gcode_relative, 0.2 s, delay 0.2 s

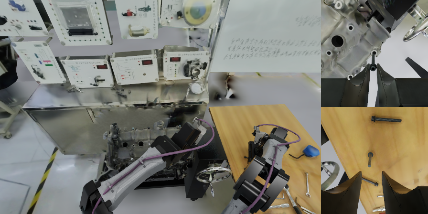R 300 -518 89, 34 -9 -94, -29 -96 -1, 31. L 307 -154 230, 52 -40 -75, -71 -69 -12, 10. Camera -50 -34 888, 70 -4 -72, -7 -100 -1

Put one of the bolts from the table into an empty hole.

T1 G91 G1 X0.0 Y0.0 Z0.0 A0.0 B0.0 C0.0 S32.1
T2 G91 G1 X0.2 Y0.2 Z-1.3 A0.1 B0.1 C0.0 S0.0
